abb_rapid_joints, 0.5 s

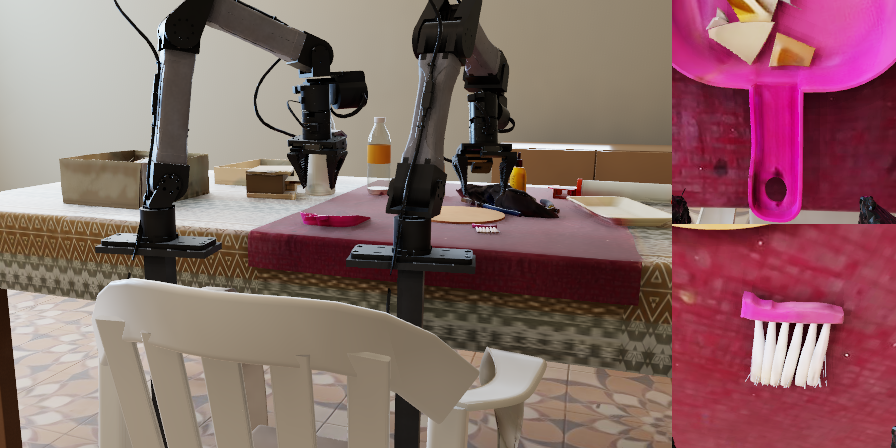R joints -19 111 87 -80 8 -29, 277 -349 81, -28 -5 -96, 18 -98 0, 74. L joints -55 97 76 -65 -5 -47, 195 -22 97, 11 0 -99, -15 -99 -2, 59. Camera -1063 -323 261, 96 20 -19, 21 -98 0
T_ROB_R: MoveAbsJ [-19.1,111.0,87.0,-80.5,7.9,-28.8], vmax, fine, tool0;
T_ROB_R: g_MoveTo 74.0;
T_ROB_L: MoveAbsJ [-55.2,97.2,75.5,-64.7,-5.3,-46.9], vmax, fine, tool0;
T_ROB_L: g_MoveTo 59.3;

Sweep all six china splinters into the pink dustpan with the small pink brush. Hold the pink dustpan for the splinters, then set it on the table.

T_ROB_R: MoveAbsJ [-19.9,109.0,88.2,-81.7,7.6,-30.2], vmax, fine, tool0;
T_ROB_R: g_MoveTo 75.4;
T_ROB_L: MoveAbsJ [-55.7,94.5,77.2,-64.7,-9.5,-46.9], vmax, fine, tool0;
T_ROB_L: g_MoveTo 59.7;
